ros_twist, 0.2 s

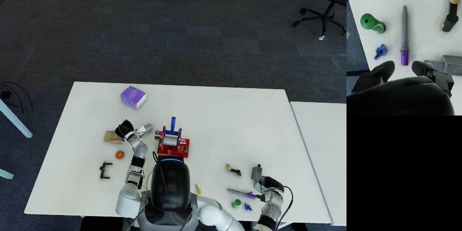R 111 -405 73, -6 28 -96, 96 -26 -14, 29, tips -14 66 129, -15 103 127, -50 43 60. L 399 205 82, 37 -10 -93, 80 54 26, 39, tips 9 58 125, 10 104 132, 45 40 55. Camera -152 3 1053, 56 -1 -83, 2 -100 3

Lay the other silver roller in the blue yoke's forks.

right_twist: {linear: {x: 0.000, y: 0.001, z: 0.000}, angular: {x: 0.03, y: -0.02, z: 0.02}}
right_gripper: {position: 0.035}
right_thumb: {thumb_x: 0.000, thumb_y: 0.000, thumb_z: 0.000}
right_index: {index_x: 0.000, index_y: 0.000, index_z: 0.000}
right_middle: {middle_x: 0.000, middle_y: 0.000, middle_z: 0.000}
left_twist: {linear: {x: 0.011, y: -0.011, z: -0.082}, angular: {x: 0.02, y: -0.02, z: -0.01}}
left_gripper: {position: 0.045}
left_thumb: {thumb_x: 0.000, thumb_y: 0.000, thumb_z: 0.000}
left_index: {index_x: 0.000, index_y: 0.000, index_z: 0.000}
left_middle: {middle_x: 0.000, middle_y: 0.000, middle_z: 0.000}
